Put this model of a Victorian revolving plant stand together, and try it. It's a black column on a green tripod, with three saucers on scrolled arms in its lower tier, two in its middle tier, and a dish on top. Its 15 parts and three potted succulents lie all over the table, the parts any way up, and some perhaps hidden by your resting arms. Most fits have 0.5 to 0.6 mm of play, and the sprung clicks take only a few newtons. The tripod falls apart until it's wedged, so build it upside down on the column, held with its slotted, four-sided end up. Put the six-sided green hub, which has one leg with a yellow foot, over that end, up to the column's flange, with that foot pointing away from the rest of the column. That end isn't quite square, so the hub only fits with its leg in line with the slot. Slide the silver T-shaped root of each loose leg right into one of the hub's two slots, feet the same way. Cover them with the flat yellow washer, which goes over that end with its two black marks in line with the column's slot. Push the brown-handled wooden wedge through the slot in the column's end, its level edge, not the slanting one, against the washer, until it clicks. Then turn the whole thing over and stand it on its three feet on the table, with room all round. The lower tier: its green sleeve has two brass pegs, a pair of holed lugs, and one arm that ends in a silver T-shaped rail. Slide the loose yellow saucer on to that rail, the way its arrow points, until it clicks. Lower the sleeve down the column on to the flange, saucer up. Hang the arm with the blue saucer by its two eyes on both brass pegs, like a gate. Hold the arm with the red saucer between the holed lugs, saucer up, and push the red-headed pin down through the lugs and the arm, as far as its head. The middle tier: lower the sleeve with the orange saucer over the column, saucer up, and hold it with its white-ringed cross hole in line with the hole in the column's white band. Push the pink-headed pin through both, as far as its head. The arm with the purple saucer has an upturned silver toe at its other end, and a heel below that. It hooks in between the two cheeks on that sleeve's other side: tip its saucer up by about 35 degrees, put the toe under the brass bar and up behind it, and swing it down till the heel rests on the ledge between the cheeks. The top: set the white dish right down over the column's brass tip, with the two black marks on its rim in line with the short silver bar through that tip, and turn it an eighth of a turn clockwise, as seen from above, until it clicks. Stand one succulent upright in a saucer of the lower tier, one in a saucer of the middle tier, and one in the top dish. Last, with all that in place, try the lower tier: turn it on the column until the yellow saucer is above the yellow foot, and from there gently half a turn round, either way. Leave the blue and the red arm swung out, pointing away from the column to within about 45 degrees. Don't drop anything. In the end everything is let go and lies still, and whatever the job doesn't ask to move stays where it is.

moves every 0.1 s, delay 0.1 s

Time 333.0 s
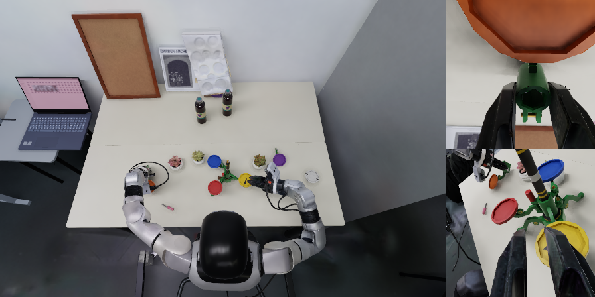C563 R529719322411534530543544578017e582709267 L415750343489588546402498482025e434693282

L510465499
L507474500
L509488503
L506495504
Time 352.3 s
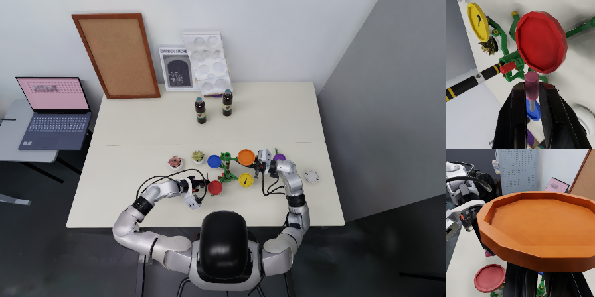C563 R516695334402502520520501598006e572710282 L492726320575560527438578499010e428691272

R502497501 L524491496506513489490
R501498501 L519491497505511491490
L511493499503506494490
L510493499502505495490
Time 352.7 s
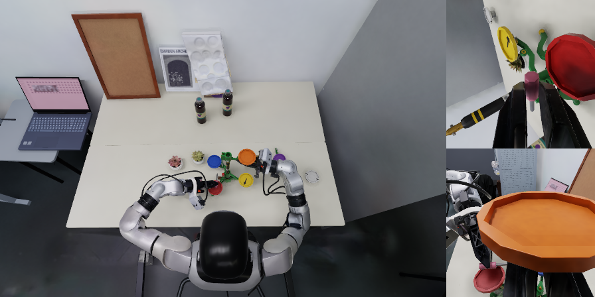C563 R516694334402502521521501598006e572710282 L499724319584551520447584510010e430695276

L510493500502505495490
L511493499502506495490
L508495500502505496490
L507495499501504496490
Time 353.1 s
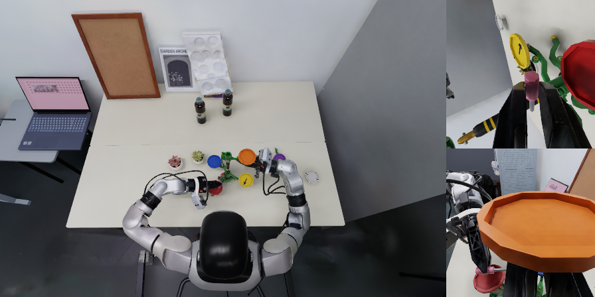C563 R516694334402502521521501598006e572710282 L502722318588546515453587515010e432696278

L508495499501504496490
L508495499501505496490
L506496499501504497490
L503498500
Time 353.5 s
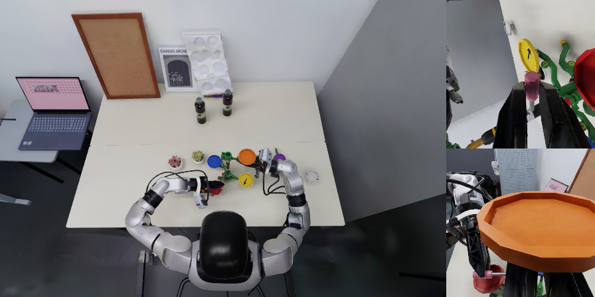C563 R516694334402502521521501598006e572710282 L505722317590542511456588518010e433697279

L501498501
L501497501
L501497501
L501497501
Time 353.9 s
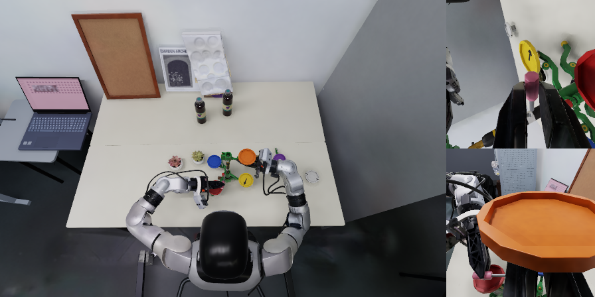C563 R516694334402502521521501598006e572710282 L505722317590542510457588518010e433698280

L501498500
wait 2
R500501499
R500503497
R500505497
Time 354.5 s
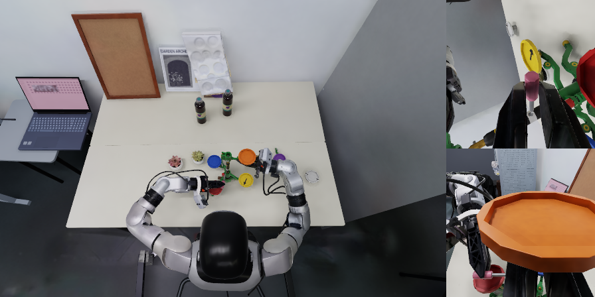C563 R516694334402502521521501598006e572710282 L505721317590542510457588518010e433698280

R499505498
R499504499
R499504500
R499505499
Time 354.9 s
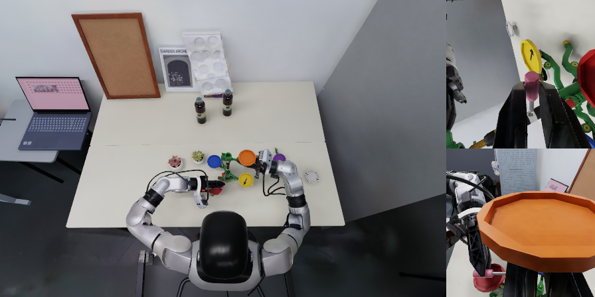C563 R516695334402501521521500598006e572711281 L505721317590541510457589519010e433698280

R499505499
R500506499
R499505499
R499506500
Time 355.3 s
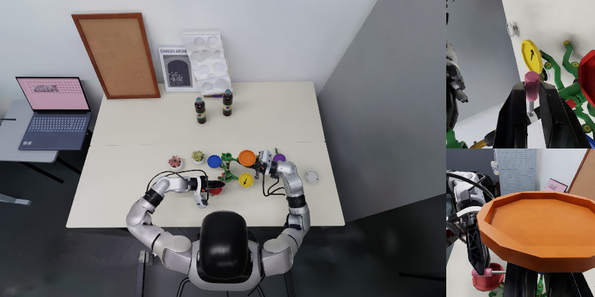C563 R516696334402501521521500598006e572711281 L505721317591541510457589518010e433698280

R499506499
R499507499
R499508499
R499508499
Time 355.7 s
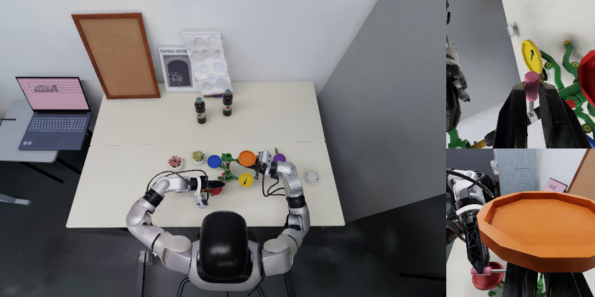C563 R516697334402501521521500598006e572712280 L505721317591541510458589518010e433698280

R500508500
R500509500
R499510500
R499510499
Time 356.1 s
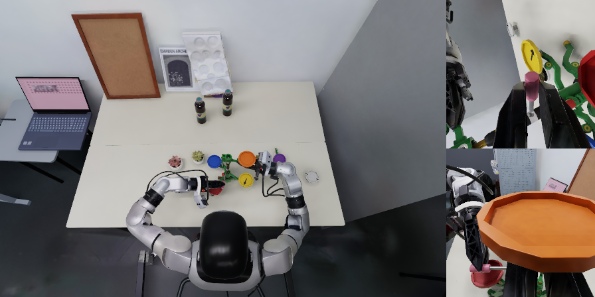C563 R516698334402501521521500598006e572712280 L505721317591541510458589518010e433698280

R499511499
R499512499
R499511499498500499495
R499510499
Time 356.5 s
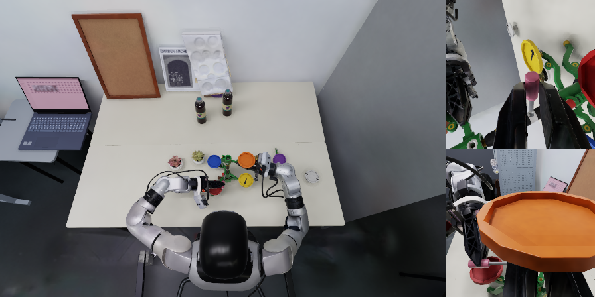C563 R516701334402501521521500598006e571714279 L505721317591541510458589518010e433698280

R500511499
R500511499
R499511499
R499512500
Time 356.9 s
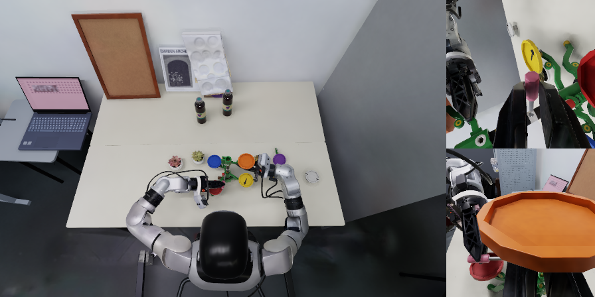C563 R516704334402502521521500598006e571714278 L505721317591541510458589518010e433698280

R500511500
R500511499
R500511499
R499511499
